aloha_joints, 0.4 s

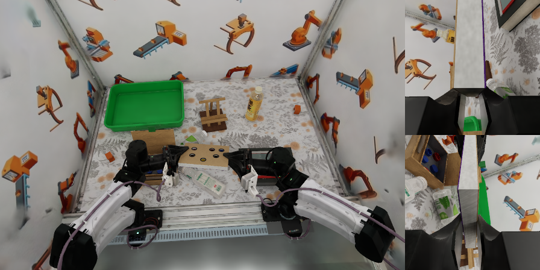R joints 41 35 14 19 -39 -64, 158 -61 207, 17 98 -4, 45 -4 89, 17. L joints -23 45 20 9 54 80, 206 89 190, 20 -97 -14, -45 4 -89, 17. Camera -193 27 950, 52 -1 -85, -5 -100 -2
[-0.405, 0.786, 0.341, 0.158, 0.947, 1.397, 0.17, 0.723, 0.615, 0.238, 0.335, -0.687, -1.119, 0.17]

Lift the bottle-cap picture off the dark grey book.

[-0.405, 0.786, 0.341, 0.158, 0.947, 1.397, 0.38, 0.723, 0.615, 0.238, 0.336, -0.687, -1.119, 0.00]
